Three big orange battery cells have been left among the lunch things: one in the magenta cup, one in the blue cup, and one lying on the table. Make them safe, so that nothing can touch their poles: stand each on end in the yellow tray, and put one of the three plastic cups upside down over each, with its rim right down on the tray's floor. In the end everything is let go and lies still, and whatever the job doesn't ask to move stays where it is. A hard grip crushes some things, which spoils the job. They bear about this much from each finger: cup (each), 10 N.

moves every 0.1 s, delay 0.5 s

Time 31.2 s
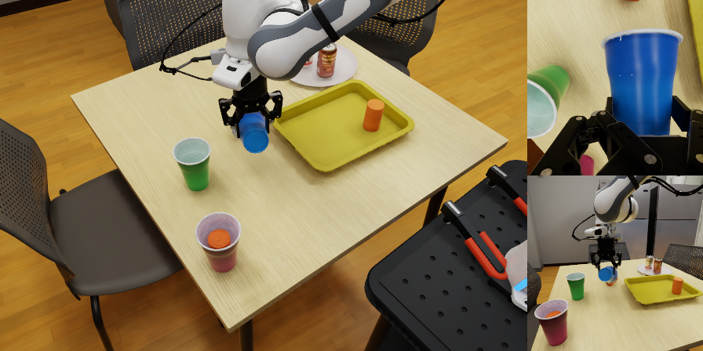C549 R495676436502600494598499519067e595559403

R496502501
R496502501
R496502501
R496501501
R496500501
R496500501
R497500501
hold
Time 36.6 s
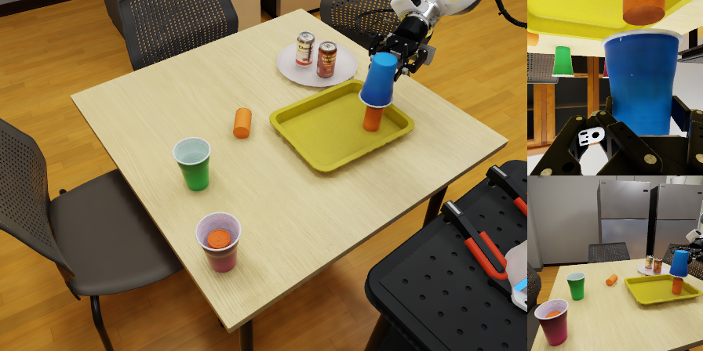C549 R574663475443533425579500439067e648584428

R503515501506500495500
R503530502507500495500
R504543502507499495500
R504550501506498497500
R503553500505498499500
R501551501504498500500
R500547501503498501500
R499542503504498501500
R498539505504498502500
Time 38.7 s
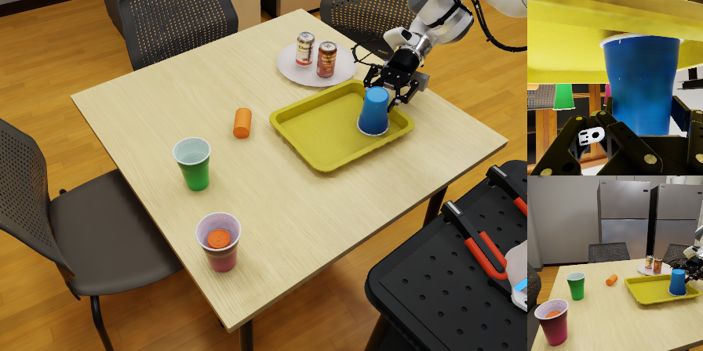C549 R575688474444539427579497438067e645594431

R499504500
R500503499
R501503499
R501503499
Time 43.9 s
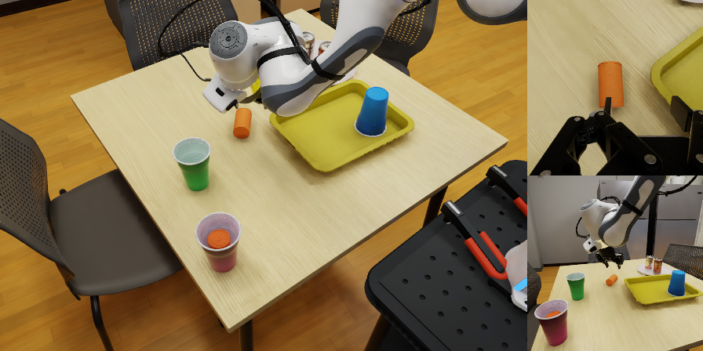C549 R493680464508584554600496491070e582562393

R485505500502498503500
R486507499502498503500
R489508498
R492507498
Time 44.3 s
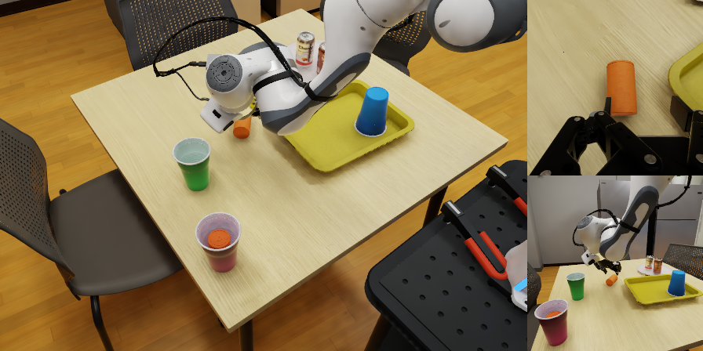C549 R489688467507580560600497493070e576569393

R496504500
R498500501
R500498502
R501498501
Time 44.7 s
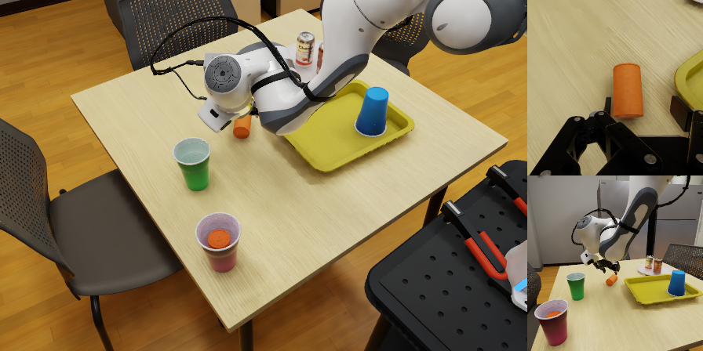C549 R487688467505579561600499494070e575570393

R501498500
R502499499
R502499499
R502499499
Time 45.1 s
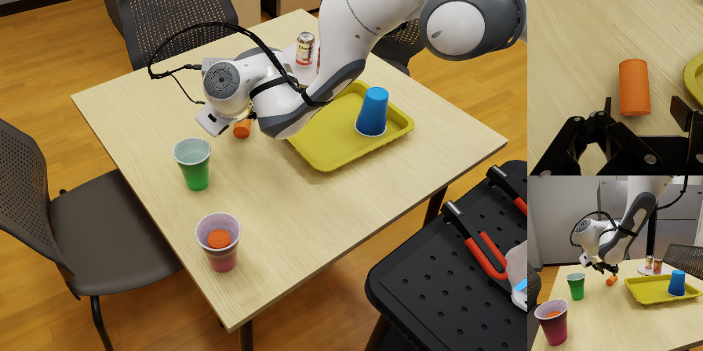C549 R485689467503579562600500495070e574572392

R502499499
R502499499
R502499499
R502509505
R502519512
R502532521
R501543528
R498542528
R495536525
R492523517500499500460
R491512511500499500460
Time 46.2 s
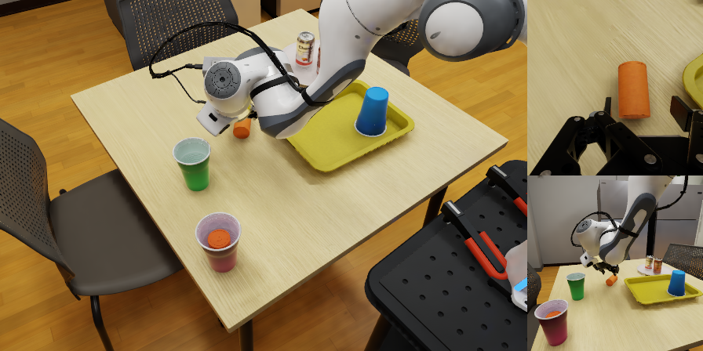C549 R486691469504578562600500494070e574573393

R491505507500498500460
R493502505500498500460
R494502503500498499460
R495503503500498499460
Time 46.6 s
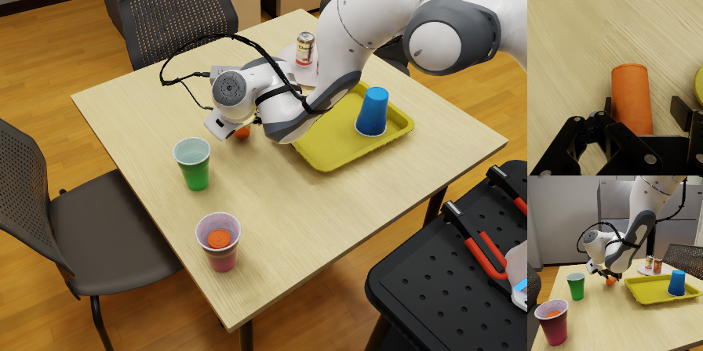C549 R488701475504579561600500493069e573581396

R496503502499499499460
R498503501499500500460
R499503500
R500503499
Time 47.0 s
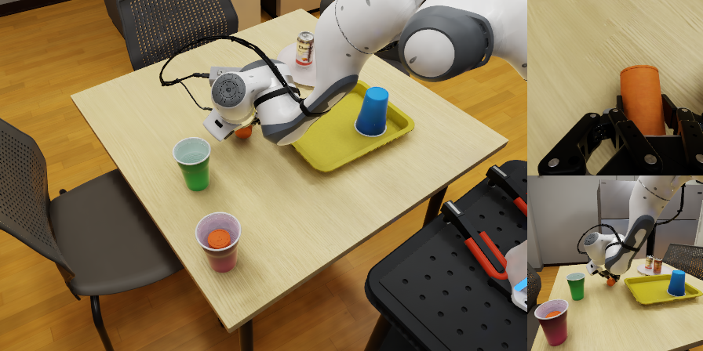C549 R487703477504579562600500493047e572584397

R501503498
R502503498
R502493498
R503483498498502500490
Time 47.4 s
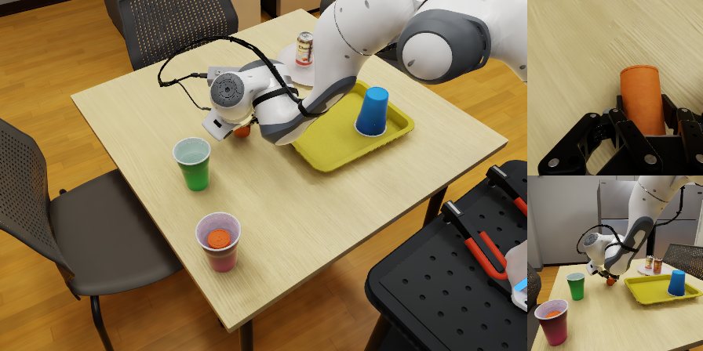C549 R486703478503578562600500495047e572585397

R507471498495512500490
R511459498492521501490
R515453498489529502490
R516452498488533503490
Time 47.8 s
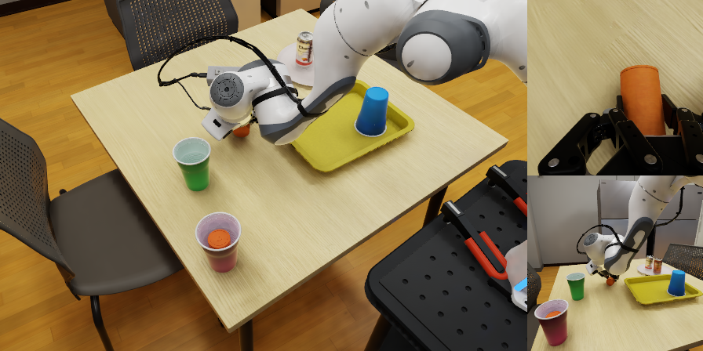C549 R485703478503578562600500495047e572586398

R519460498488536505490
R520469498488537507490
R520476498489538508490
R521480498490539509490
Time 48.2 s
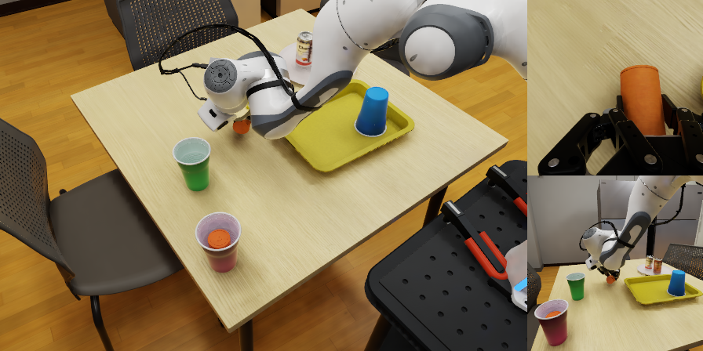C549 R487699478510582556598501482047e573585398

R520481498491540509490
R520482497492540510490
R520483497493541511490
R522483496494541511490
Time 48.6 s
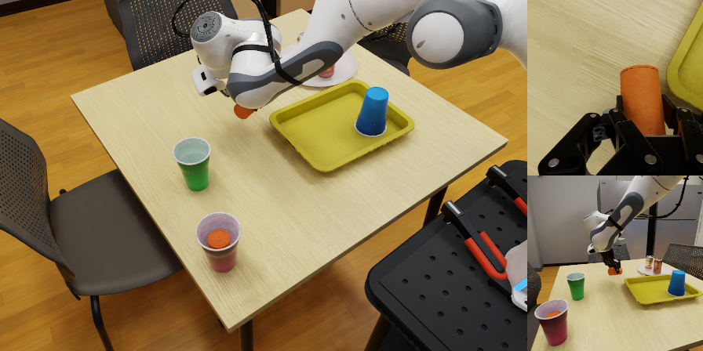C549 R491689478520589540588501453047e575582400

R525481495495541511490
R527481493496540511490
R529481491498540512490
R531482489499540512490
